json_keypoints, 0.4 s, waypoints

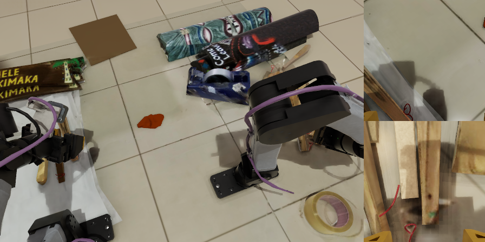R 11 -518 79, 45 -36 -82, -63 -77 -1, 41. L 224 185 159, 55 -38 -74, -58 -81 -1, 65. Camera -133 -8 697, 48 -16 -86, -34 -94 -1
{"right": {"points": [-43.7, -474.8, 177.2, 29.9, -494.3, 79.6, -8.6, -541.4, 78.9]}, "left": {"points": [158.6, 231.0, 247.8, 199.7, 150.4, 158.3, 249.1, 219.3, 159.1]}}

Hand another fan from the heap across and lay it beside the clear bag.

{"right": {"points": [-34.3, -490.9, 118.9, 39.2, -512.2, 21.5, -0.9, -559.0, 21.0]}, "left": {"points": [158.4, 231.0, 247.6, 199.1, 149.9, 158.1, 249.3, 219.8, 158.9]}}
